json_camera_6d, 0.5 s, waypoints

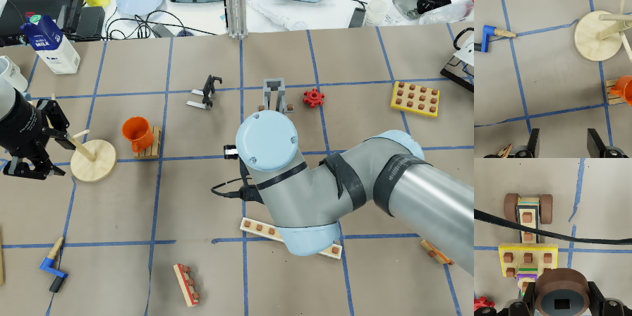R 45 -13 684, 3 4 100, -100 7 2, 51. L -320 1 561, 5 42 91, 15 -90 41, 49. Camera 802, -5 -42 -91
{"right": {"position": [0.045, -0.013, 0.684], "rotation": [0.074, 0.996, -0.041, -0.997, 0.075, 0.022], "gripper": 0.051}, "left": {"position": [-0.320, 0.001, 0.561], "rotation": [-0.987, -0.116, 0.110, 0.152, -0.901, 0.406], "gripper": 0.049}}

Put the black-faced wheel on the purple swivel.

{"right": {"position": [0.138, -0.058, 0.750], "rotation": [-0.115, 0.993, -0.028, -0.988, -0.111, 0.106], "gripper": 0.011}, "left": {"position": [-0.320, 0.001, 0.561], "rotation": [-0.987, -0.116, 0.110, 0.151, -0.902, 0.405], "gripper": 0.049}}
